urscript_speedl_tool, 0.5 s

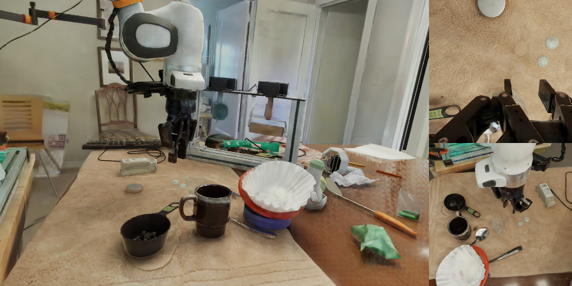R -80 192 659, -2 100 2, 44 -1 90, 38. Camera 295, 2 22 97, 100 -7 0

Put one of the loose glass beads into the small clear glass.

speedl(in_tool([0.020, 0.057, 0.029, 0.00, -0.03, 0.05]), a=5)
rq_move(145)
